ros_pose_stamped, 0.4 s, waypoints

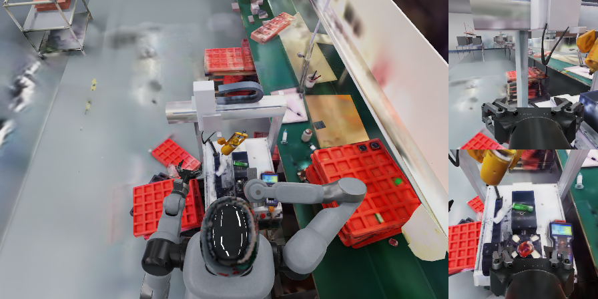R 398 -78 217, 50 5 -86, 9 -100 -1, 67. L 541 215 180, 95 -16 -26, -16 -99 0, 102. Camera -153 1 1407, 53 3 -85, 4 -100 -1
right_pose: {position: {x: 0.3976, y: -0.0784, z: 0.2175}, orientation: {x: -0.964, y: -0.044, z: -0.261, w: 0.015}}
right_gripper: {position: 0.0668}
left_pose: {position: {x: 0.5407, y: 0.2151, z: 0.1804}, orientation: {x: 0.790, y: -0.065, z: 0.607, w: 0.048}}
left_gripper: {position: 0.1018}

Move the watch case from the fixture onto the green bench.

right_pose: {position: {x: 0.3894, y: -0.0728, z: 0.2175}, orientation: {x: -0.964, y: -0.047, z: -0.260, w: 0.014}}
right_gripper: {position: 0.0661}
